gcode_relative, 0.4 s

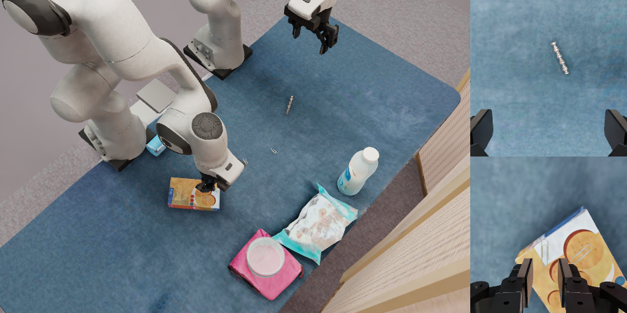R 346 -182 86, 0 0 -100, 8 -100 0, 21. L 335 242 327, 2 0 -100, -100 2 -2, 85. Camera 699 -484 1163, -30 34 -89, 75 66 0

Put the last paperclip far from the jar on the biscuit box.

T1 G91 G1 X-1.6 Y-0.1 Z-18.9
